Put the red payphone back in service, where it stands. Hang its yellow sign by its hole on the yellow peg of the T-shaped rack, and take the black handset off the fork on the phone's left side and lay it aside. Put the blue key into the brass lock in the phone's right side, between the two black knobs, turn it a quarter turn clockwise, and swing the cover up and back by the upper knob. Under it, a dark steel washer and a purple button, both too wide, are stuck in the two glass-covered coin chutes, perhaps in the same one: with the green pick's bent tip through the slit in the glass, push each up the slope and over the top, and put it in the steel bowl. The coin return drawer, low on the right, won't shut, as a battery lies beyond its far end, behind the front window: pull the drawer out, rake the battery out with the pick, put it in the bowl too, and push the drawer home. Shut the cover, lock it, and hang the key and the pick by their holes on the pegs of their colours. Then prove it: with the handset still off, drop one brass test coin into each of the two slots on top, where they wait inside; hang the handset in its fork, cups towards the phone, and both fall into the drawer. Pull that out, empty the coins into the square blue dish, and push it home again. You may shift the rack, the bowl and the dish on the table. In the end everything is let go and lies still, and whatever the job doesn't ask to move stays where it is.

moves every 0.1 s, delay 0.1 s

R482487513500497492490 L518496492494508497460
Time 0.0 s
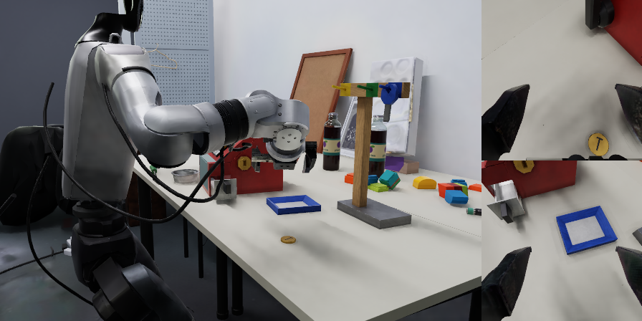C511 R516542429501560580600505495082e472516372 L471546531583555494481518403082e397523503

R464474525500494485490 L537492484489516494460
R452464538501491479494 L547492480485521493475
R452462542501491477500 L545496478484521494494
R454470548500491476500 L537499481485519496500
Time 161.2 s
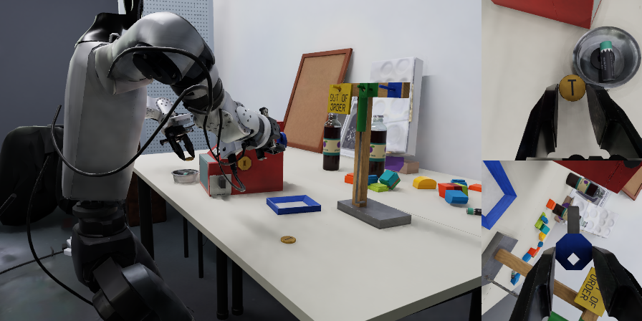C511 R520527439554534577481416550034e475487369 L461551519546577456418518446025e400505514

R543470456465502491490 L518473478525533488500
R546471453465502490490 L519473479526532488500
R547471452464502488490 L520473480527532488500
R548471450463502487490 L520474481527531488500
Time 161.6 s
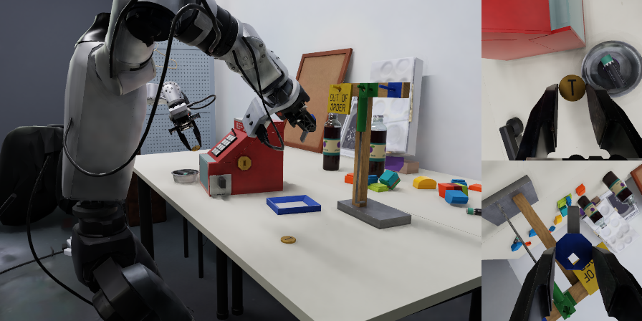C511 R532518426556557560470446579034e472476370 L467542512540584463409540491025e402501516

R548471449463503486490 L518476481528529489500
R543475449467505487490 L518478482529528489500
R537482449470506490490 L519478482530527489500
R522492461481507495490 L521478483531526489500
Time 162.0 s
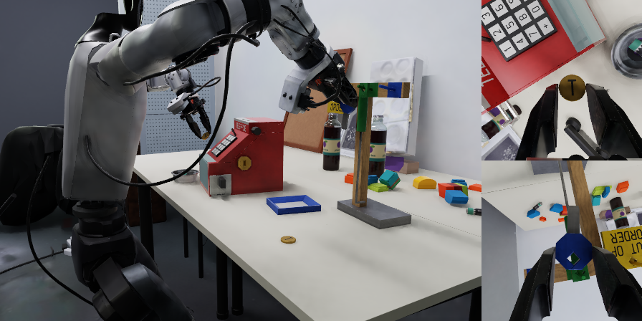C511 R546508415565566538459488591034e480483373 L474533505542588478421547539025e408499518

R511499475491507499490 L521480483531525489500
R503502486498505501490 L523480485532523489500
R503497492501504500490 L525481487533522489500
R503497493501504500490 L529480489533520488500
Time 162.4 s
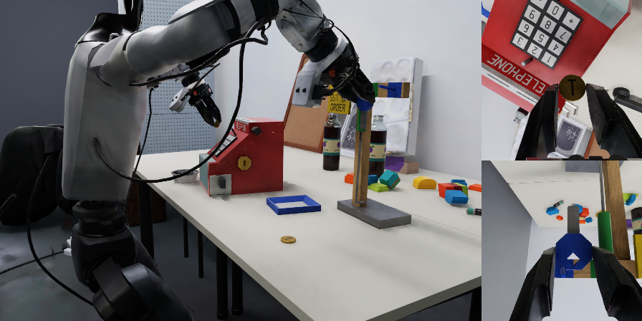C511 R550508409567569528461501592034e483484375 L483524498552586497446535577025e418499519

R503496493501504500490 L532480491534519488500e535490499
R502496496502503500490 L534482495531516489500e533486497
R501497498 L535485499528514490500
R500497501 L523494500516508495500
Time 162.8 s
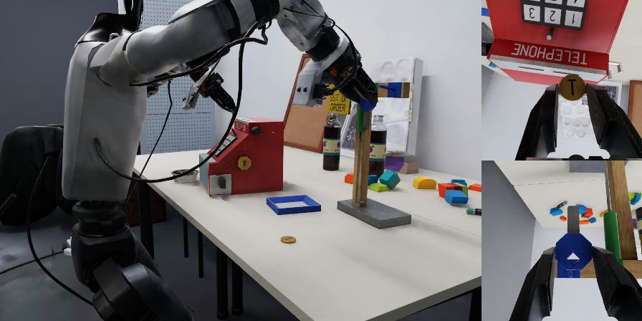C511 R550508407568569526464500593034e483484375 L494517495566574514471508595025e430496519

R501498500 L512496503508503497500
L504497501
L504495499
L504495498
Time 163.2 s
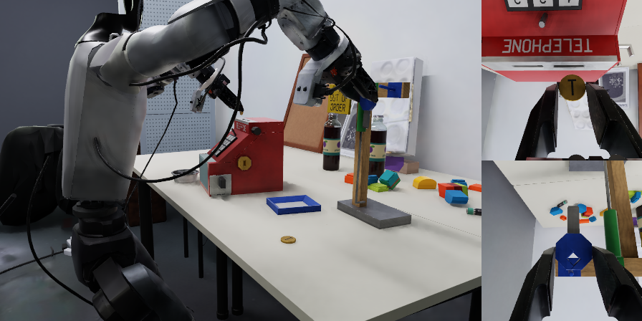C511 R550507407568569526465499594034e483484375 L498517495568571519475498597025e434496518

L503496498
L502496499
L502497499
L501497500
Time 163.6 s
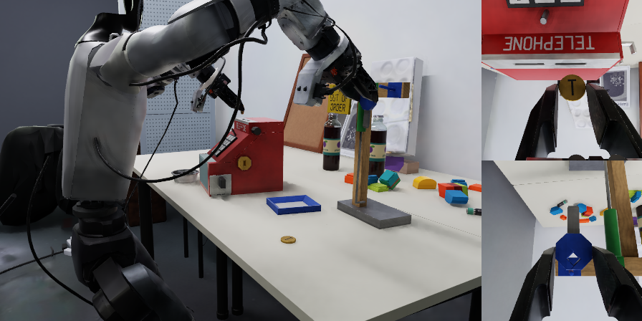C511 R550507407568568526465499594034e483484375 L498516495569570519475498597025e434496518

L501499500
hold
hold
hold
